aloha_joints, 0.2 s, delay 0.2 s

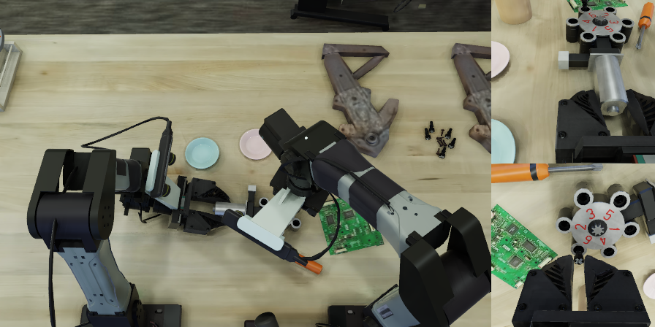R joints 35 95 70 -67 0 -115, 237 -89 62, -3 -1 -100, 51 86 -2, 11. L joints -1 114 42 -31 72 102, 231 65 15, -8 -95 -30, -100 8 1, 29. Camera -14 7 893, 38 1 -93, 1 -100 -1
[-0.015, 1.991, 0.736, -0.534, 1.256, 1.789, 0.31, 0.607, 1.651, 1.222, -1.170, -0.008, -2.001, 0.12]

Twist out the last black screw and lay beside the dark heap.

[-0.015, 1.991, 0.737, -0.534, 1.256, 1.788, 0.00, 0.538, 1.554, 1.282, -1.256, 0.061, -1.846, 0.00]
